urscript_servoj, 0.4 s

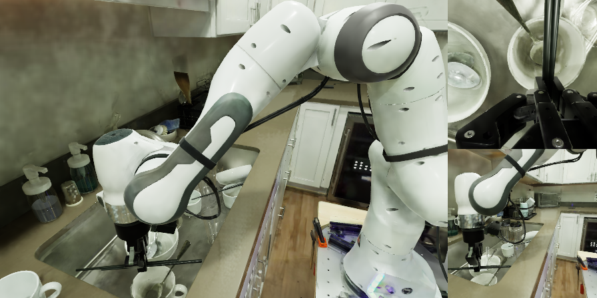R joints 16 24 8 -113 -2 137 -2, 554 262 -47, -3 5 -100, -47 88 5, 12. Camera 232 539 479, 32 -82 -47, -93 -36 0
servoj([0.2843, 0.4193, 0.1461, -1.9701, -0.0269, 2.3838, -0.0302])
rq_move(220)

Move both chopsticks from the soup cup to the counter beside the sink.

servoj([0.1989, 0.2434, 0.1356, -2.0529, 0.0045, 2.2937, -0.1240])
rq_move(254)
